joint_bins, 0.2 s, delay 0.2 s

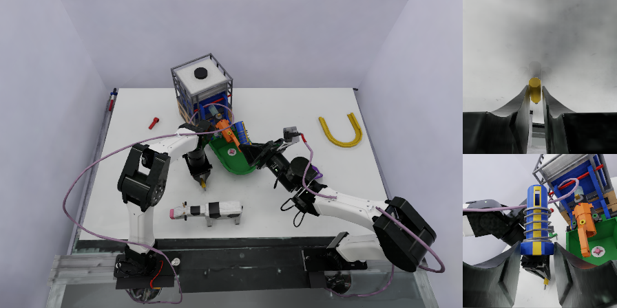R joints 43 76 32 49 7 37, 303 -20 250, 80 59 10, 52 -62 -59, 38. L joints -27 115 80 -56 -1 -47, 292 138 31, 0 2 -100, 35 -94 -2, 13. Camera -169 60 981, 52 -3 -86, -3 -100 2

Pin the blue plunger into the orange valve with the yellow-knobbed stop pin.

128 128 128 128 128 128 0 128 128 127 129 128 128 0
